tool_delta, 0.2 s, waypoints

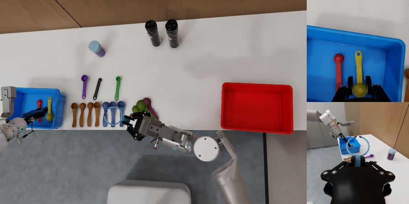R -189 619 59, -92 24 33, 34 0 94, 11. L -628 804 129, -6 87 50, 99 0 12, 26. Camera 861, -16 97 18, 99 17 0

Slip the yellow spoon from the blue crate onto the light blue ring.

R500500500500500500489 L501501513500500500499
